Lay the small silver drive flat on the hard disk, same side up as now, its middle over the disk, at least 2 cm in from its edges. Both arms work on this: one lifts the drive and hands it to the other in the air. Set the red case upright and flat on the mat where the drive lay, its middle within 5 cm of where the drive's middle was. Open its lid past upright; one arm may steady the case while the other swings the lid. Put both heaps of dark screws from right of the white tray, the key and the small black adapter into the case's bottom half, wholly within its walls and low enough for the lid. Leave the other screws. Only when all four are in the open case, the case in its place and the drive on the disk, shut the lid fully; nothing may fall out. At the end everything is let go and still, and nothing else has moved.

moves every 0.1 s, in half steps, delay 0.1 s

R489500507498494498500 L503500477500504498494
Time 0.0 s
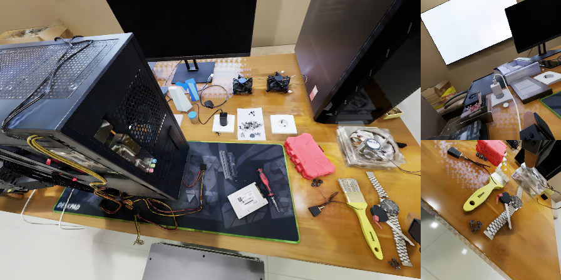C558 R606594252507561579400500509150e600587159 L343594308508537593595468504151e302585228

R480500515494486497500 L509500455500506496494
R465500524489476493492 L515498424495510493490e478502438
R451500530487470491492 L522496397495514489491e470498419
R444500533487466490494e529488490 L532498379492518487487
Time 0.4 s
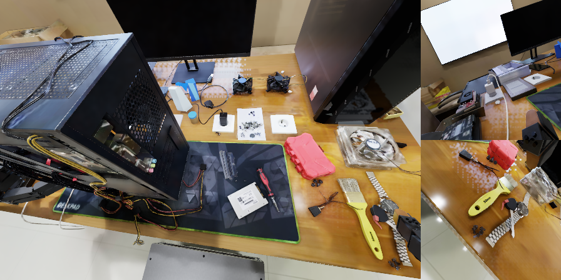C558 R598594257497567574400505492142e605585159 L347593292518537591593463497136e301586218

R438502536484464488494e534488496 L541496372488520483487
R438504536484462488493 L564494382487522479484e501498425
R436502534486462488494 L584494395485524478485e498494434
R435502530484462486493 L604494407483526480488
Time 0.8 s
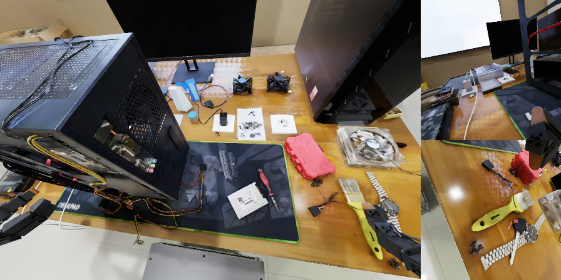C558 R583595265484576563408511463129e613582160 L361592266539541582585448486107e302587205

R435502528486462488494 L616488430486526482488
R437504526486462488494 L625482451486524484500e527510511
R436506524486462486494 L631478464488522487500e527508527
R436504520488462485493 L631482468491522493500
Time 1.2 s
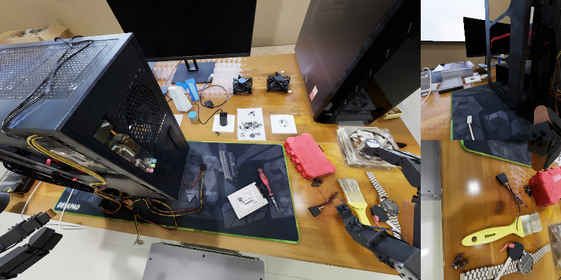C558 R568596271476585547425514436116e623578165 L388589254558544569575437478095e310589204

R436504518488462485494 L634482478494520497500
R435506516488462483493 L638488475494514499500
R437508514490462483493 L638494471496508500500
R437508510490462483492 L637500464497502504500
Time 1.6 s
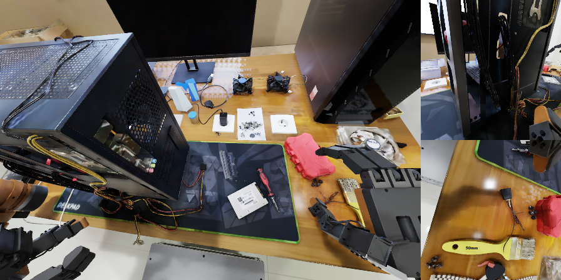C558 R554598274474592531449515415103e632574174 L418587249564547560572436473095e326592208

R440506507490464483494 L632504458497498506500
R438506503490462483500 L631506452501494508500
R440508501492462481500 L629508450503490512500
R443508499492464481500 L625506453504486514500
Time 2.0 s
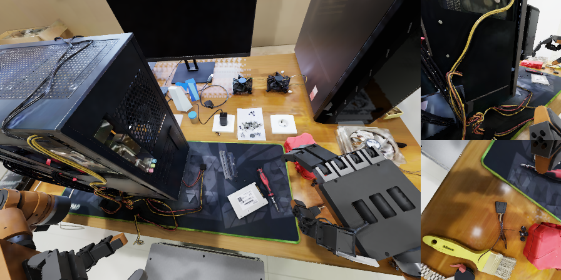C558 R540600275481597517478512403097e637570185 L447590239557552564578442477095e342592203

R441508497492462481500 L622504455506484515500e547486468
R443508493492464481500 L598502464506484513500e526488485
R444508491494464481500e490496548 L579504472508484513500
R450510488494468485500 L564502478507484511500
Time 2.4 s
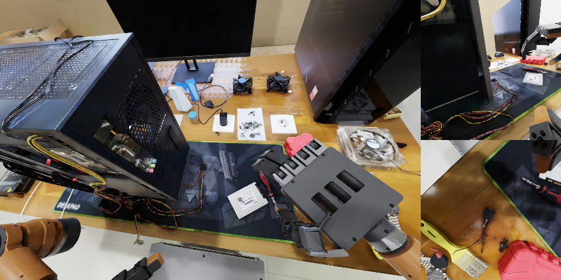C558 R527603272493600506508506401097e637567196 L469592233541554573587453486095e352589196

R461514491496474486500 L554496481507484509500e519490492
R479520494497486492500 L542498483507484509500e508496503
R496522500 L536496482509484509500
R500514500 L528496483507484509500
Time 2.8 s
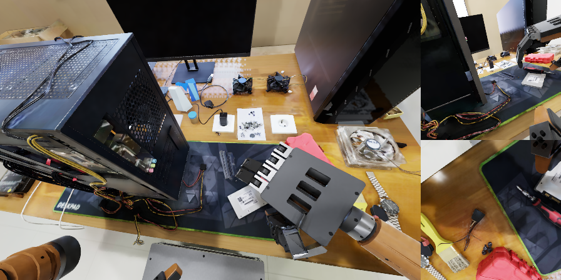C558 R522607271498600503520503402097e635567201 L479591229527552581592461495095e356587194

R502504500 L522494481505484509500e508498515
L516490486507484509500e506504532
L511488491509484507500
L505492493504492503500
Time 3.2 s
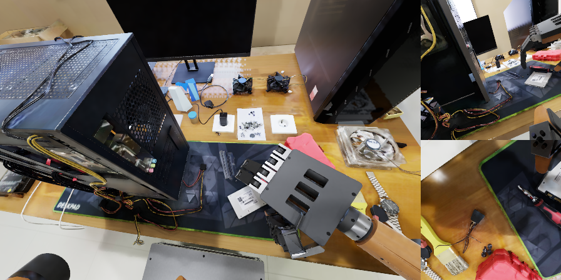C558 R522607271499600503520503402097e635567201 L482590226511551585594467507095e359586195

L502496498e502502514
Le497502512
hold
hold
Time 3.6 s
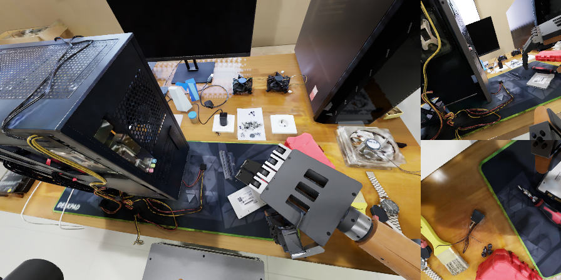C558 R522607271499600503520503402097e635568201 L482590226511550586594468507095e360586196

hold
R500518502500504500500
R500536502500508500500
R500536500
R500530498500502500500
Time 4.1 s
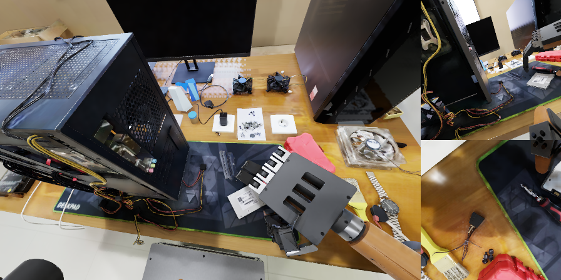C558 R522613272498600503516503401097e633569200 L482590226511550586594468507095e360586196

R500518504502502500487
R497510506500500500487
R497506506500500500494
R497506506500500500494
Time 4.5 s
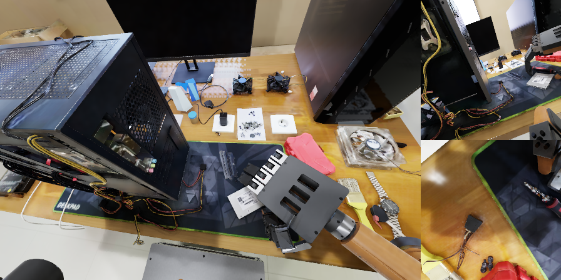C558 R522616273498600503516504401079e633570200 L482590226511550586594468507095e360586196

R498506502
hold
R500502500
R500504500
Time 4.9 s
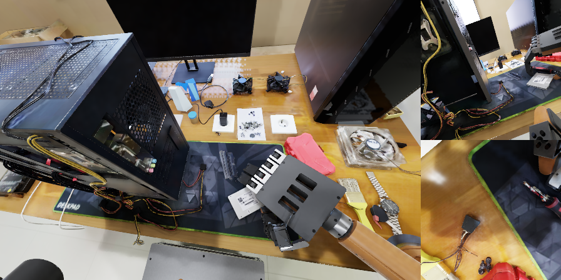C558 R521617273498600503516503401078e632570201 L482590226511550586594468507095e360586196

R500502500500500500484
R500500500500500500484
hold
hold
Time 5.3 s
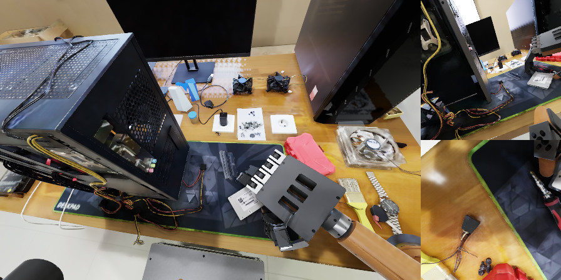C558 R521617273498600503516503401063e632570201 L482590226511550586594468507095e360586196

hold
hold
hold
hold
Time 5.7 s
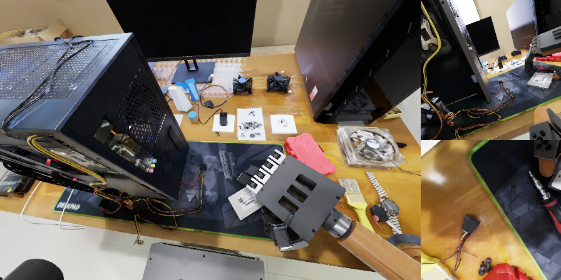C558 R521617273498600503516503401063e632570201 L482590226511550586594468507095e360586196

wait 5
R500482500
R500462500
R479456492498496500500
R462456486498494498500
R445462480496486497500
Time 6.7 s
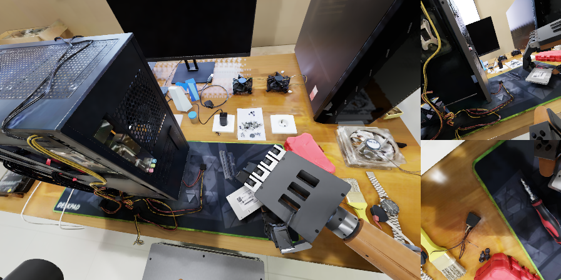C558 R518608272501600503518503402063e631569204 L482590226511550586594468507095e360586196

R432468474491476495500
R435466476493464495500
R439464479497456494500
R452466486500456496500
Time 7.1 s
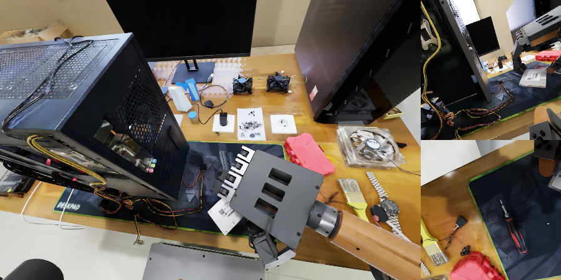C558 R504602266505600498543496410063e626565218 L482590226511550586594468507095e360586196

R462474486500456500500
R470476487500456502500
R475478489500458504500
R478482488499458506500
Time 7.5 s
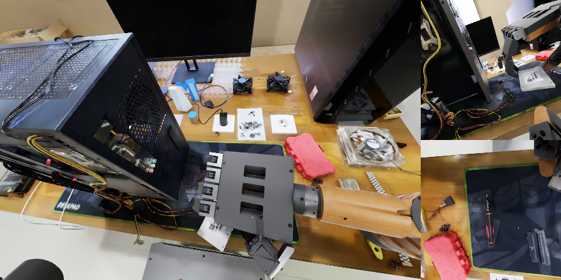C558 R497597262504600500572497430063e621562226 L482590226511550586594468507095e360586196

R482484486499458508500
R486488486501462508500
R488490485501464510500
R491494477501476506500
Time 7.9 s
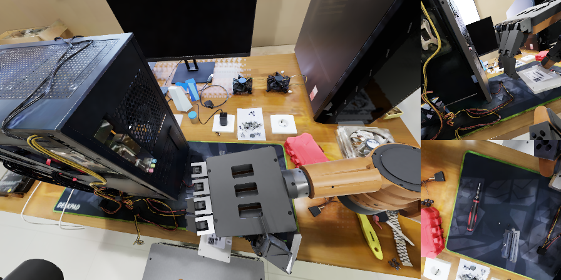C558 R494594258498600501590502456063e614562231 L482590226511550586594468507095e360586196

R492496471500490502500
R496498482
hold
hold
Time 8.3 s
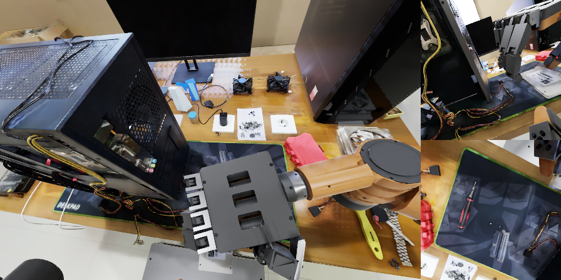C558 R493594255497600501591503460063e611563232 L482590226511550586594468507095e360586197

hold
L504506516
L506512534
L505514544e494510571
L506514548e492508588
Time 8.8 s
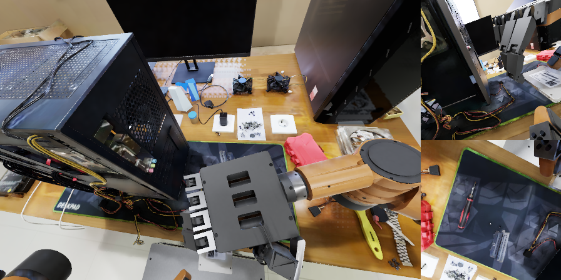C558 R493594255497600501592503460063e611563232 L483592232511551585594468508095e360586202

L505504542
L504502532
L506500515500500500489e498498547
L506500503500500500489e498496547
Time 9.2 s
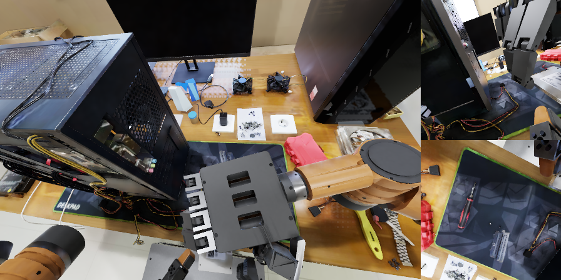C558 R493594255497600501592503460063e611563232 L484593238511551585594468507085e360587213

L510498501504500500490
L510500499502500500490
L506500499500500500486e501496524
L502498500500500500488e497498523
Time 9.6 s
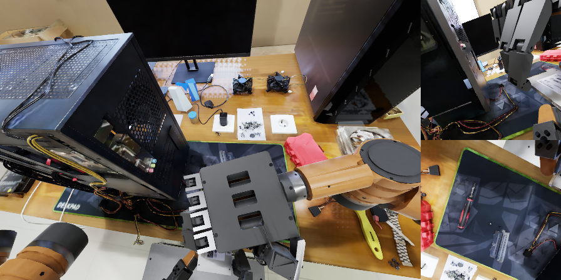C558 R493594255497600501592503460063e611563232 L486593238511551586594468507065e360586218

hold
hold
hold
hold
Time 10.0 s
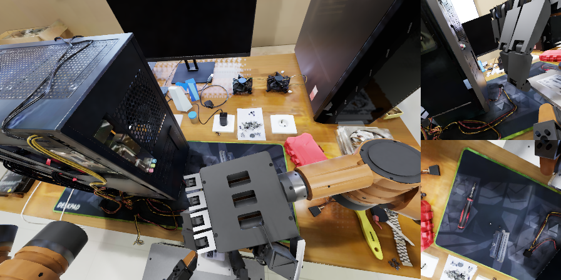C558 R493594255497600501592503460063e611563232 L486593238511550586594468507061e360586220

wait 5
R502500500500500500527
R504500500500500500527
R506500499500500500518 Le495496529
R504500500500500500510 Le494494537
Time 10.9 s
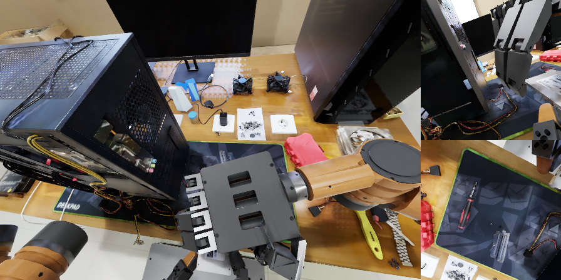C558 R494594255497600501592503460097e611562232 L486593238511551586594468507061e360586222

R504486516
R506474532
R532482549500508496500 L494502481498502498500
R557492558497514492500 L489502461e486502504
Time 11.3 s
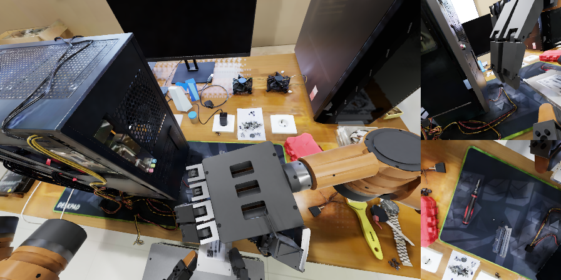C558 R497590261498600500591502458100e614560233 L486593237512550586594467506061e358585227

R581514553497518490494 L478506470494510497500e467498540
R596530547496522486494 L470504483493518493500
R598534541496522484474 L459506495489518491500
R595534539498522486475 L454506501489520491500
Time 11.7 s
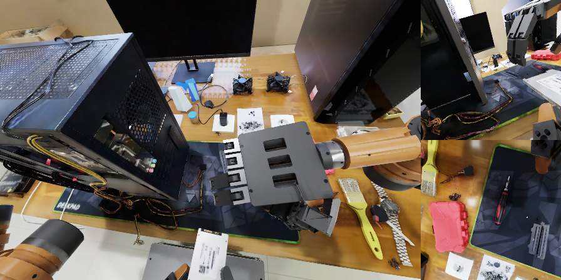C558 R516595271507600497583492445069e624556230 L480593231524555580592462499061e349584235

R591532533496520486477 L448508504489518491500
R588530532496520486477 L442506505487518491500
R555528522499512492496 L430506504485520494500
R525526509500506496495 L420506506483518492500
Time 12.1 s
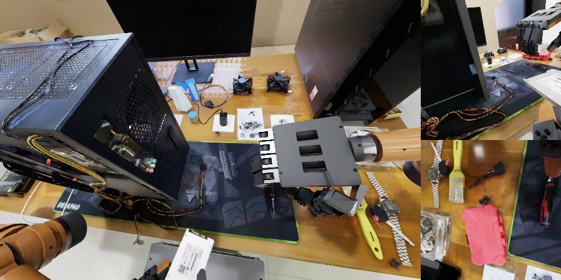C558 R533602278515599494574484435041e632553225 L467593232540559570588454488061e331580246

R508514503 L403502514481518490500
R502504500 L384500520481520490500
L372500527483516490500
L371498530485514492500
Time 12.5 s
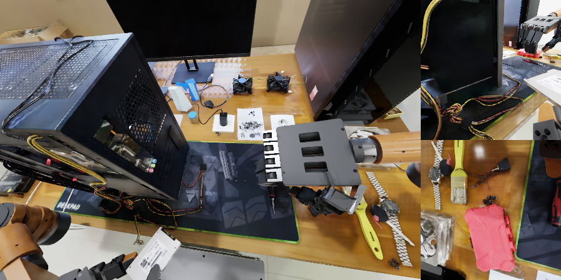C558 R534604278516598493573483433040e633554224 L443592236555563555581444482061e309577242

L366498526487512495500
L368498526488508497500
L366500522490504499500
L367500520492498501500
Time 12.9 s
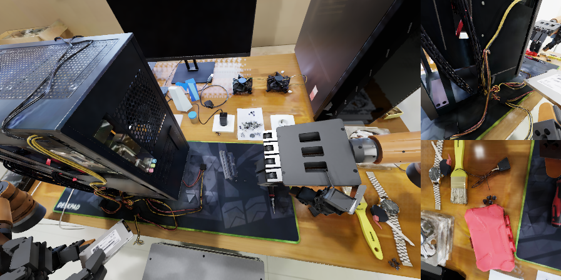C558 R534604278516598493573483433040e633554224 L414590242561564545577439481060e287566238

L367504516490492503500e412436452
L367506514493490505500e420442437
L365510520495484507500
L368514524495478509500
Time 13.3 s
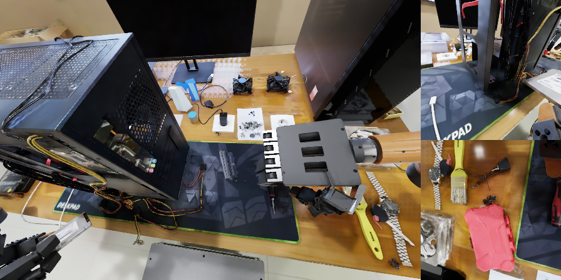C558 R534604278516598493573483433040e633554224 L385590246556568547580440491060e271555225

L374510539495472513500e479510372
L380506559498468514500e497516388
L404500586504466516500
L424498608504462520500
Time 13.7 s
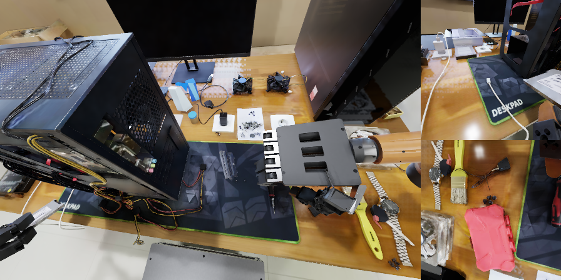C558 R534604278516598493573483433040e633554224 L360591259537574557585449511060e267555208

L452496619504464518500e516530498
L471492630506468515500e523540523
L488488634506470515500
L496490635506468515500
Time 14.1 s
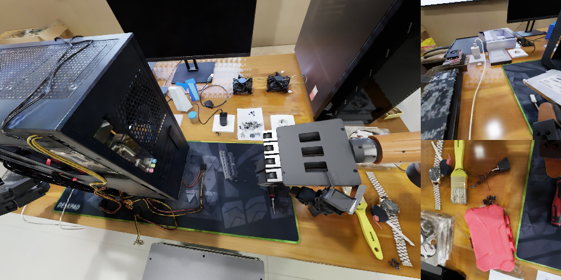C558 R534604278516598493573483433040e633554224 L352591287510576565586461533060e270560210

L504494631506470513500e529536559
L510494632504470514500e538540566
L514494637507464511500
L516502631506462513500
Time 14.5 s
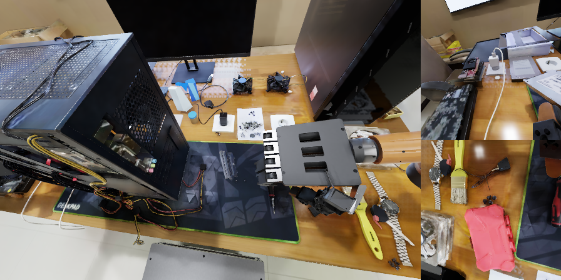C558 R534604278516598493573483433040e633554224 L353590317484573566578468554061e275564224

L516512613503464512500
L515518607505462509500e532512553
L511520573503472506500e531514537
L510514547502480504500
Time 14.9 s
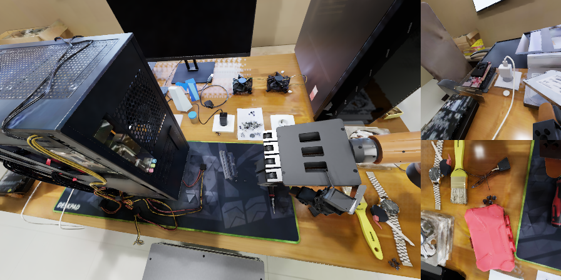C558 R534604278516598493573483433040e633554224 L356594339462570560563472572061e279565234

L505510524500488502500
L503500506
hold
hold
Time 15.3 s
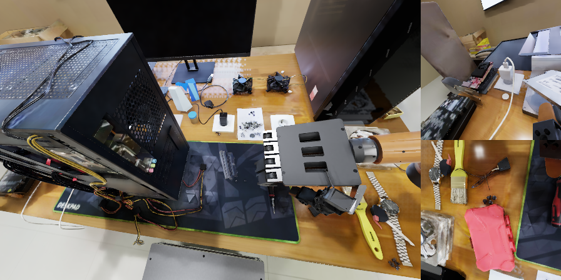C558 R534604278516598493573483433040e633554224 L356596342458570558560473575061e281565237

hold
L501512512
L503522524
L506528534
L508534537
L508534531
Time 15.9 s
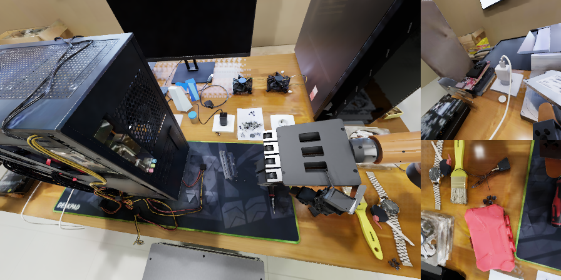C558 R534604278516598493573483433040e633554224 L357602348458569559560473575061e286568240

L505532526
L504524514
L502518504
L502512500500500500518
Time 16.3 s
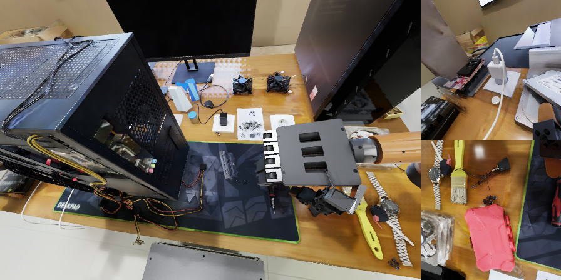C558 R534604278516598493573483433040e633554224 L358608352458569559560473575061e291571242

L502504500500500500518
L500500500500500500505
hold
hold
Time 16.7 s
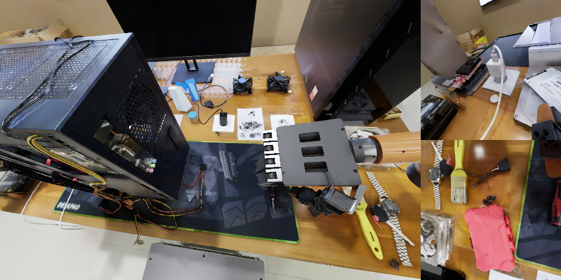C558 R534604278516598493573483433040e633554224 L358608352458569559560473575078e291571241

hold
L500500500500500500511
L500500500500500500511
hold
hold
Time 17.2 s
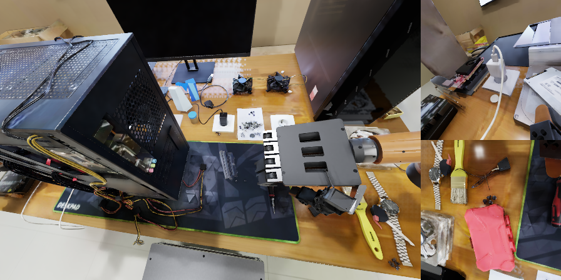C558 R534604278516598493573483433040e633554224 L358608352458569559560473575089e291571241

hold
hold
L500500500500500500508
L500500500500500500508
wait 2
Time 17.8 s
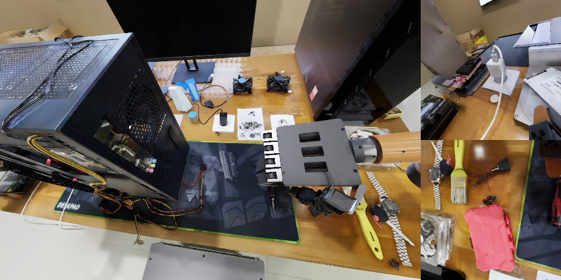C558 R534604278516598493573483433040e633554224 L358608352458569559560473575097e290571241

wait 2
L506486483
L514470468
L512464448
L508460431
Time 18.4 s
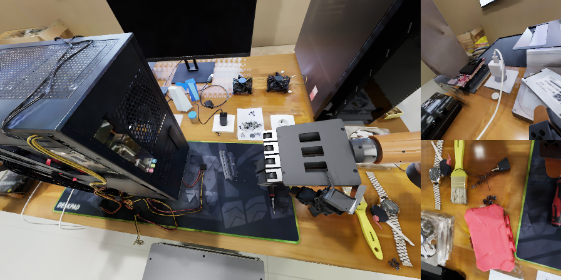C558 R534604278516598493573483433040e633554224 L360602345459570558559472576097e286569237

L494462416
L485462407
L487472425e473496443
L490482447e591608435
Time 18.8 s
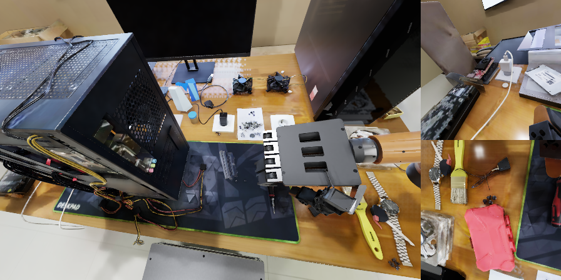C558 R534604278516598493573483433040e633554224 L359594327458570558560473575097e281569227

L493488477
L498492496500494498500e537532490
L502494502e472478505
Le451464508
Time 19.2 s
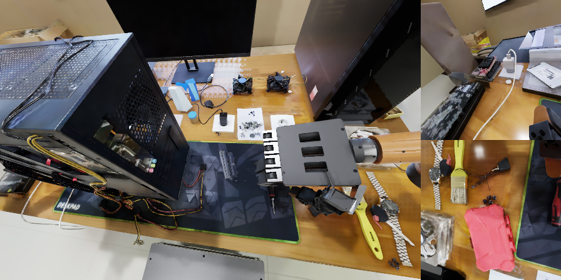C558 R534604278516598493573483433040e633554224 L358593324459570559560472575097e294582220

Le449464508
R504516502496500500500 L500500500500500500500
R506534503494500501500
R502536504
R500530502496500500500
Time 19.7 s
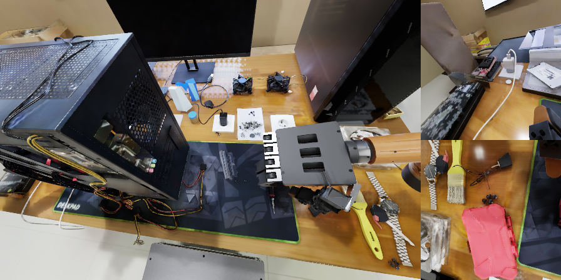C558 R535609279516598491573482434040e631556224 L358593324459570559560472575097e295582220

R498522500
R496516498
R498508498
hold
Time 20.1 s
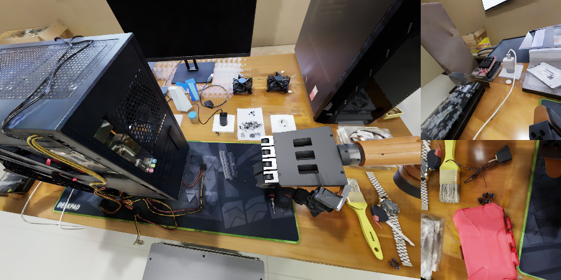C558 R534612279516598489573481434040e629557225 L358593324459570559560472575097e295582220

R494500501500490500500
R488498503500478500500
R485498506500474500500
R483500506500474500500
